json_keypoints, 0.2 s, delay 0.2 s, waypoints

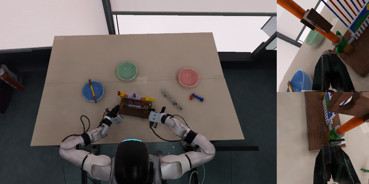R 288 -84 79, 48 61 -62, 87 -30 38, 0. L 329 102 87, 86 -47 -21, -44 -48 -76, 0. Camera -1 -8 1077, 39 -1 -92, -1 -100 0
{"right": {"points": [229.5, -158.1, 153.4, 278.9, -81.4, 74.9, 296.4, -87.4, 82.5]}, "left": {"points": [226.3, 158.4, 112.3, 324.9, 97.5, 79.8, 333.8, 107.1, 94.9]}}

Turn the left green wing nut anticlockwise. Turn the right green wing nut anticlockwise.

{"right": {"points": [222.1, -137.1, 146.1, 277.3, -58.6, 73.4, 294.2, -65.3, 81.7]}, "left": {"points": [246.0, 170.3, 98.3, 341.6, 108.6, 59.0, 350.5, 115.1, 75.6]}}
